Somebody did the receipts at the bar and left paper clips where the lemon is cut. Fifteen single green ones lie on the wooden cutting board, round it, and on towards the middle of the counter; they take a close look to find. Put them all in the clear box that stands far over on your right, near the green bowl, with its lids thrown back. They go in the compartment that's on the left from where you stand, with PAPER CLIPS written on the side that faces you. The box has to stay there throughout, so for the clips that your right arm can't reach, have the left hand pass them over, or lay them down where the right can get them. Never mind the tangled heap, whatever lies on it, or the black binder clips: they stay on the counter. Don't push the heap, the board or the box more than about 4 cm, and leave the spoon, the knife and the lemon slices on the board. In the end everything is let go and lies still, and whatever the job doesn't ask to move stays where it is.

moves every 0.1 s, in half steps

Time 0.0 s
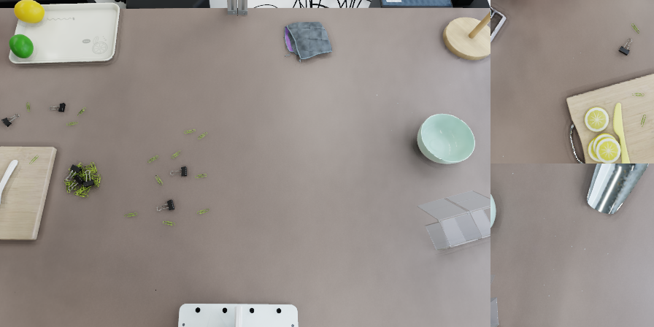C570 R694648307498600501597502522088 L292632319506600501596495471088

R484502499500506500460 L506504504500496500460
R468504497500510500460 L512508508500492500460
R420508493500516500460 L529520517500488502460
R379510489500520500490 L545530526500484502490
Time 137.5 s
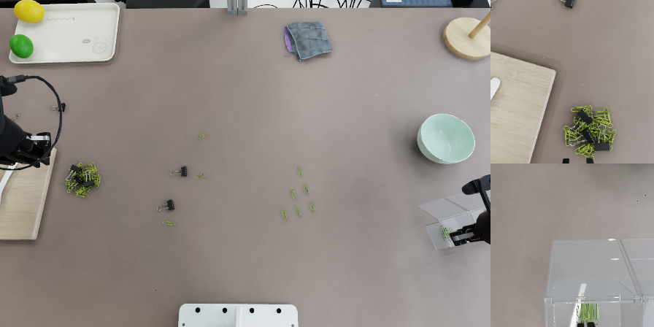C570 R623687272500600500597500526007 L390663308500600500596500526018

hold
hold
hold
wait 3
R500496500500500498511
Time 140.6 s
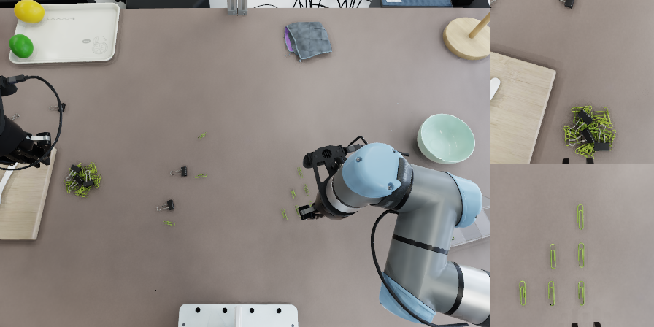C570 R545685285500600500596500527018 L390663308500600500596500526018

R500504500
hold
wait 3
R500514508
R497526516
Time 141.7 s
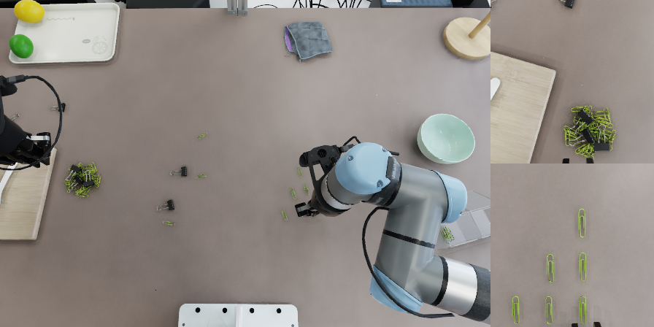C570 R544691288500600500596500527018 L390663308500600500596500526018

R495534516
R496524510
R498516506
R498510504
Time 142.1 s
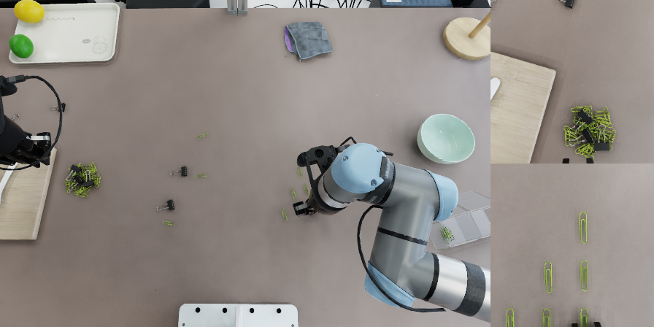C570 R544695289500600500596500527018 L390663308500600500596500526018

R498504504
hold
hold
hold
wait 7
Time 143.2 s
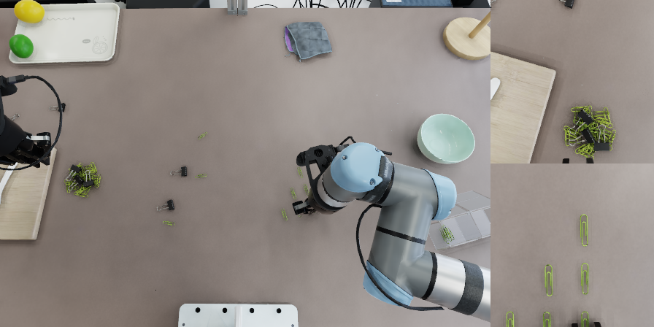C570 R544695289500600500596500527018 L390663308500600500596500526018

R500500498500502498489
R500500498500502498489
R500500498500502500489
hold
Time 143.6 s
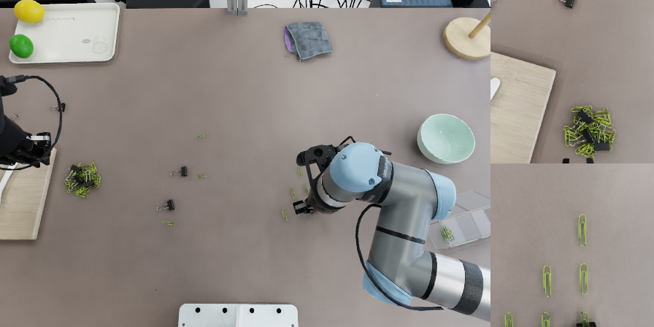C570 R544695289500600500597499526009 L390663308500600500596500526018

R500482498
R498464498
R520426493
R540394492
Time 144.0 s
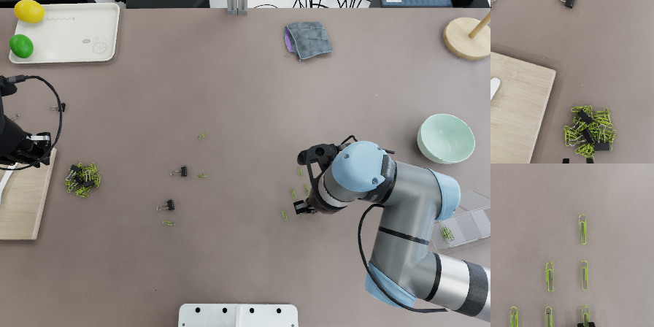C570 R544691289500600500597500526007 L390663308500600500596500526018

R593386482
R637388474
R679410465
R707430460
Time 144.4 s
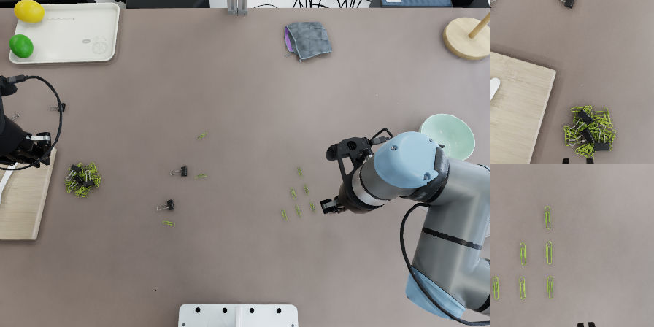C570 R558679286500600500597500526007 L390663308500600500596500526018

R720446455
R728456453
R730462453
R732464451
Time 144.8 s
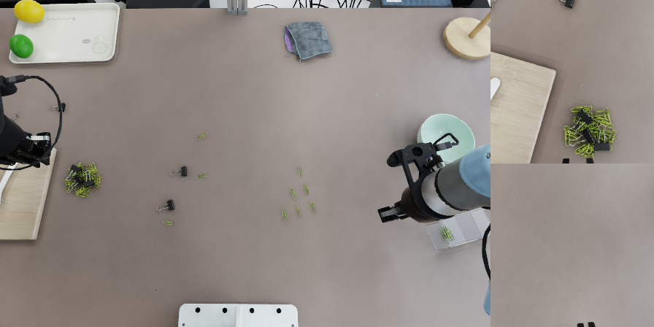C570 R582674282500600500597500526007 L390663308500600500596500526018

R730470451
R730474451
R702506456
R675534463
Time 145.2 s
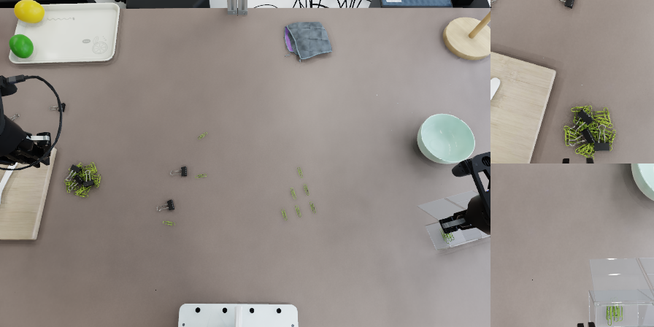C570 R612671275500600500597500526007 L390663308500600500596500526018

R623574473
R581604483
R548602490
R526590493
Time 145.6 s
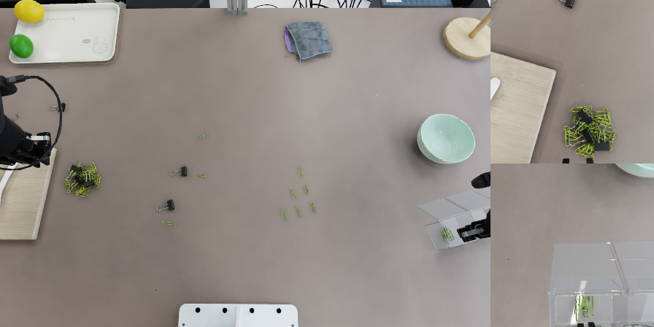C570 R624681273500600500597500526007 L390663308500600500596500526018

R512564498
R506540498
R502522500
R502510500
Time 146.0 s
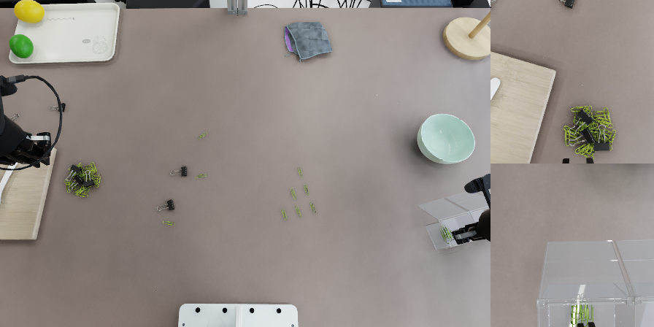C570 R625687273500600500597500526007 L390663308500600500596500526018

R500506500
hold
hold
hold
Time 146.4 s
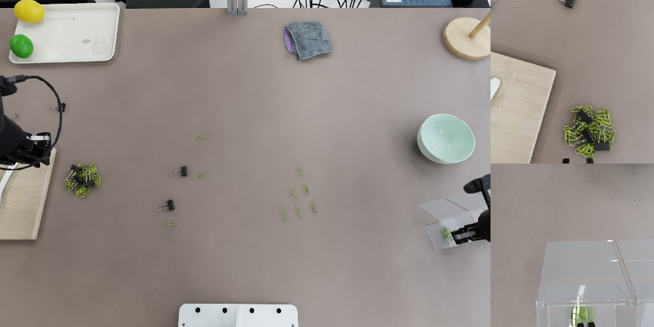C570 R625688273500600500597500526007 L390663308500600500596500526018

hold
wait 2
R500496500498498498511
R500496500498498498511
R500482500498498498511
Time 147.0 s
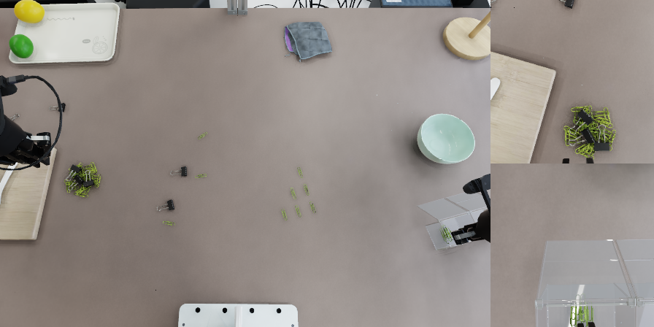C570 R625688272500600500596500526012 L390663308500600500596500526018

R498466500500500500511
R496430502
R496400500
R466394503
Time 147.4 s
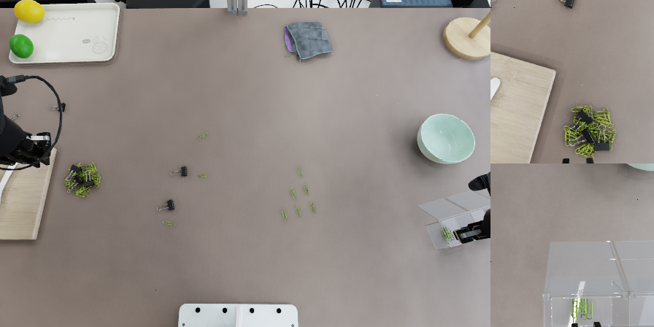C570 R624681273500600500596500526018 L390663308500600500596500526018

R434398509
R385430515
R343458518500502500500
R311486524
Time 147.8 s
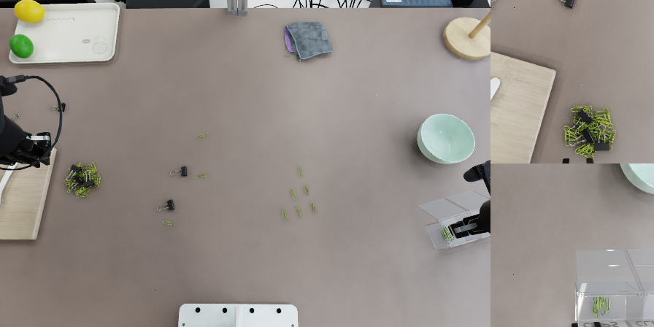C570 R613672274500600500597500526018 L390663308500600500596500526018

R293504524500504500500
R283514525
R279520525500506500500
R279524525
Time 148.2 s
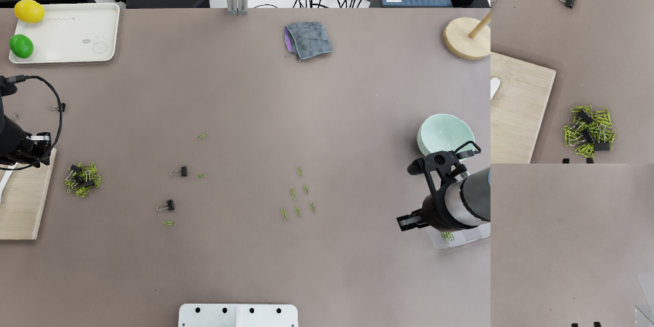C570 R587673278500600500597500525018 L390663308500600500596500526018

R279528525
R283532523
R287536523500504500500
R313542520
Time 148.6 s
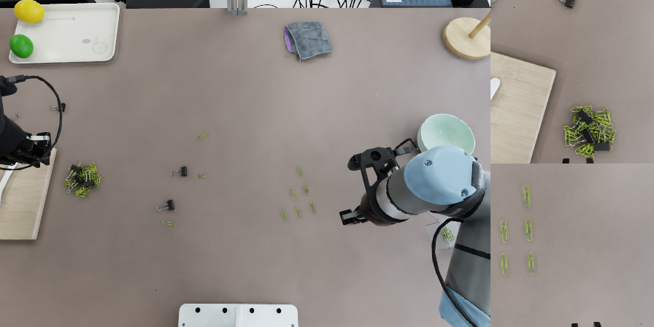C570 R561677281500600500597500523018 L390663308500600500596500526018

R337548517
R382548513
R420548509500504500500
R454536504
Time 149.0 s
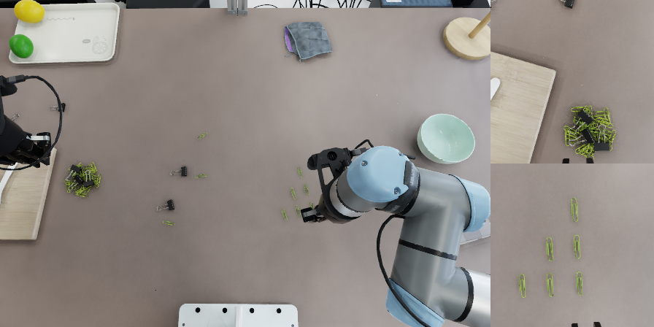C570 R545683282500600500598500522018 L390663308500600500596500526018

R474524503
R488514500
R494506500
hold
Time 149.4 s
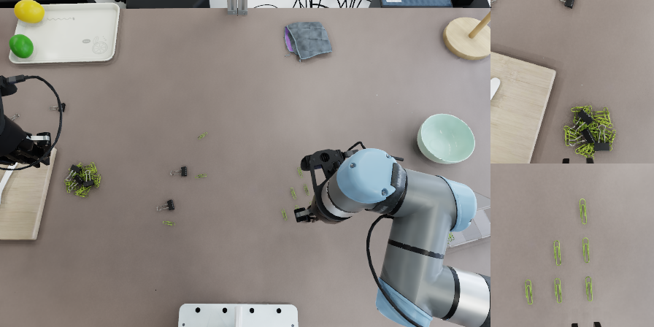C570 R543685283500600500598500521018 L390663308500600500596500526018

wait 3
R502514512500498500500
R505528524500494500500
R507542536500492500500
R508550546500490500500
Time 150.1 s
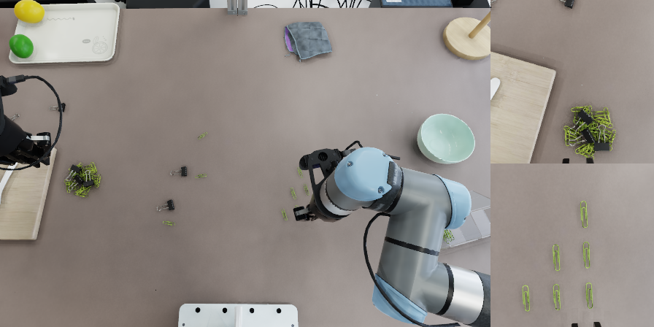C570 R543688285500600500597500523018 L390663308500600500596500526018

R508550540500492500500
R505544532500494500500
R505534522
R503524514
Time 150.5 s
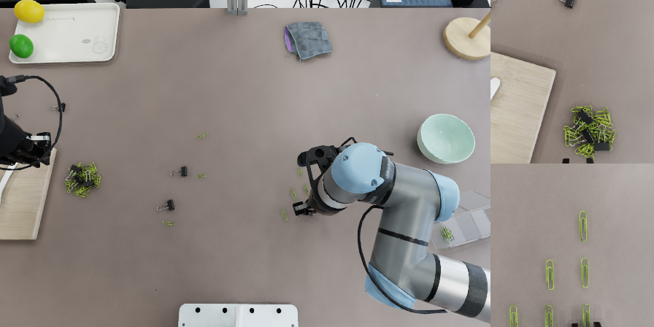C570 R544694288500600500597500525018 L390663308500600500596500526018

R502516508
R502510506
R502506504
hold
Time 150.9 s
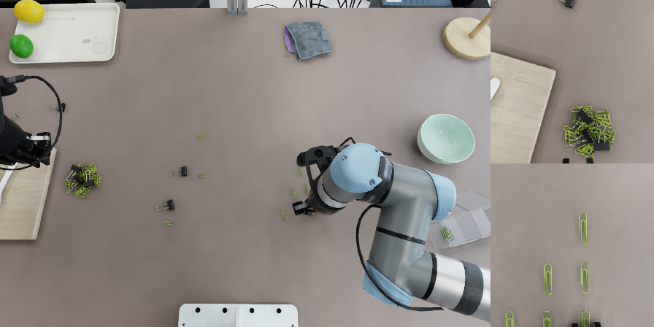C570 R544695289500600500597500526018 L390663308500600500596500526018

hold
hold
hold
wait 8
R504500502500500498489
